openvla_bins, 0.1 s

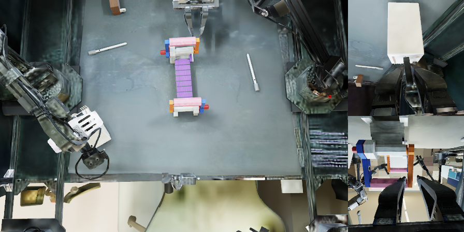R 76 -281 982, 4 98 17, 100 -5 4, 21. L -291 19 891, -21 -14 97, -83 55 -10, 11. Camera 1039, -1 -18 -98

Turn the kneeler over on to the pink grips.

128 128 128 128 128 128 86 128 128 126 128 128 128 0
